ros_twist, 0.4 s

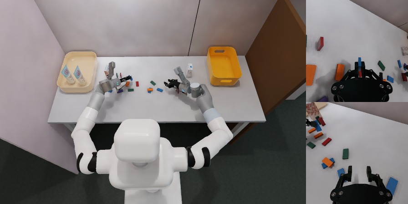R 618 -173 66, 64 61 -46, 62 -77 -15, 35. L 664 111 70, 67 -49 -56, -10 -81 58, 6. Camera -193 -46 1184, 50 -1 -87, -3 -100 -1

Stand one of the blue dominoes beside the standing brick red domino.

right_twist: {linear: {x: 0.015, y: -0.081, z: -0.022}, angular: {x: -0.26, y: 0.14, z: -0.65}}
right_gripper: {position: 0.035}
left_twist: {linear: {x: 0.024, y: 0.057, z: -0.014}, angular: {x: 0.65, y: -0.29, z: 0.19}}
left_gripper: {position: 0.000}
